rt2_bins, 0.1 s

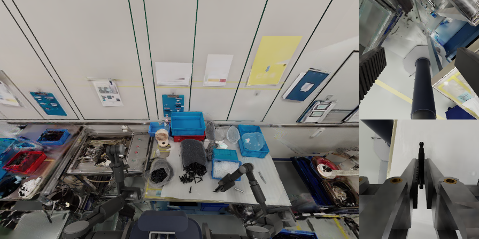R 386 -353 61, -11 37 -92, 99 13 -6, 6. L 448 411 161, -6 -2 -100, 64 -77 -3, 74. Camera -49 -49 1315, 70 1 -71, 2 -100 1

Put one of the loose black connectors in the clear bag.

0 131 140 136 129 132 114 255 128 128 128 128 128 128 3
